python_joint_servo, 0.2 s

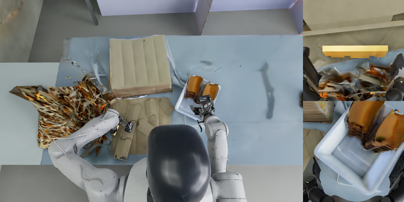R joints -88 -78 92 -126 -76 -4 64, 457 -237 212, 80 15 -59, 19 -98 1, 121. L joints 28 -35 0 -93 73 -53 -36, 352 309 20, 2 3 -100, -94 33 -1, 120. Camera 72 52 1338, 34 1 -94, 0 -100 -1
right.servo_j([-1.544, -1.365, 1.608, -2.196, -1.319, -0.073, 1.113])
right.gripper.move(0.121)
left.servo_j([0.485, -0.605, -0.004, -1.622, 1.271, -0.923, -0.637])
left.gripper.move(0.120)

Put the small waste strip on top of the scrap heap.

left.servo_j([0.449, -0.612, 0.057, -1.609, 1.268, -0.893, -0.610])
left.gripper.move(0.121)
